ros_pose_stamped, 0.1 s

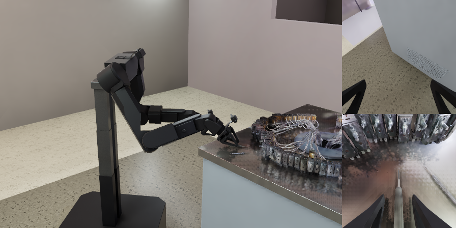R 734 -222 21, 80 -10 -59, -12 -99 0, 41. L 608 269 -121, 84 8 -54, 1 -99 -14, 99. Base. Camera 676 -1950 792, -14 93 -34, 99 15 0
right_pose: {position: {x: 0.7338, y: -0.2218, z: 0.0212}, orientation: {x: 0.891, y: -0.056, z: 0.450, w: 0.027}}
right_gripper: {position: 0.0412}
left_pose: {position: {x: 0.6079, y: 0.2694, z: -0.1214}, orientation: {x: -0.877, y: 0.030, z: -0.477, w: 0.061}}
left_gripper: {position: 0.0991}
base: {forward: 0.0000, left: 0.0000, turn_left: 0.000}

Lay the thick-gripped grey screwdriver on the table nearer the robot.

right_pose: {position: {x: 0.7345, y: -0.2202, z: 0.0194}, orientation: {x: 0.892, y: -0.053, z: 0.448, w: 0.024}}
right_gripper: {position: 0.0305}
